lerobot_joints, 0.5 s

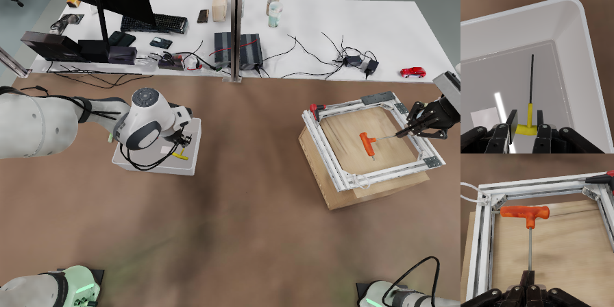R joints -4 -3 -8 -120 26 103 -122, 486 -514 301, -11 47 -87, 98 20 -2, 4. L joints -22 28 -8 -118 12 151 -22, 546 227 65, 12 -4 -99, -28 -96 1, 27. Camera 128 -5 864, 43 2 -90, 4 -100 0
{"right_j1.pos": -4.0, "right_j2.pos": -2.8, "right_j3.pos": -7.7, "right_j4.pos": -120.3, "right_j5.pos": 26.4, "right_j6.pos": 102.9, "right_j7.pos": -121.9, "right_grip.pos": 4, "left_j1.pos": -21.9, "left_j2.pos": 27.7, "left_j3.pos": -7.7, "left_j4.pos": -118.3, "left_j5.pos": 12.2, "left_j6.pos": 151.5, "left_j7.pos": -22.0, "left_grip.pos": 31}

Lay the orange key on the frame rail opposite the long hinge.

{"right_j1.pos": -7.8, "right_j2.pos": -12.7, "right_j3.pos": -12.1, "right_j4.pos": -132.6, "right_j5.pos": 22.3, "right_j6.pos": 102.2, "right_j7.pos": -131.3, "right_grip.pos": 0, "left_j1.pos": -22.2, "left_j2.pos": 28.3, "left_j3.pos": -7.3, "left_j4.pos": -120.1, "left_j5.pos": 14.5, "left_j6.pos": 154.5, "left_j7.pos": -22.0, "left_grip.pos": 31}
